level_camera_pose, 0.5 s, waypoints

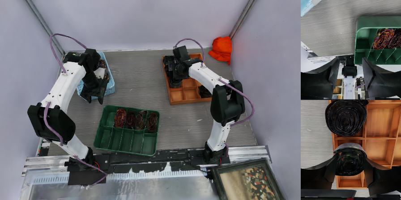R 160 781 557, -6 84 54, 99 0 11, 60. L -261 699 357, 0 100 -2, 99 0 -14, 52. Camera 873, 1 89 46, 100 -1 0
R540695389494584554599500511060 L435675339500600498599500486052

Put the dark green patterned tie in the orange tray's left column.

R540700390494583555599500510046 L435675339499600498599501488052
